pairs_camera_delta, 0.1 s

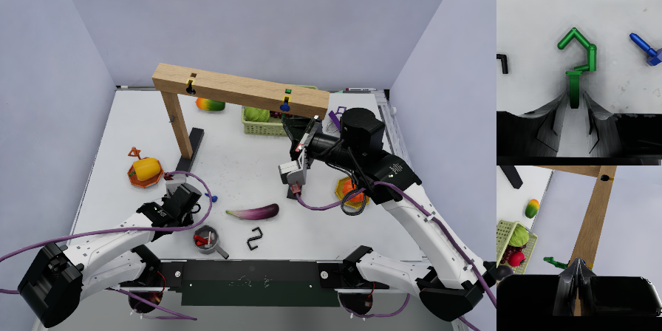R 86 -97 691, -83 -30 46, -25 -55 -80, 0. L -212 160 971, -7 -10 99, 99 -9 6, 24. Camera 944, 1 -51 -86

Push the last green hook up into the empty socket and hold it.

R: position x=+0 y=+0 z=+0 | L: position x=+0 y=+0 z=-3 rotation rx=-0.1 ry=-0.1 rz=+0.0 grip=-24
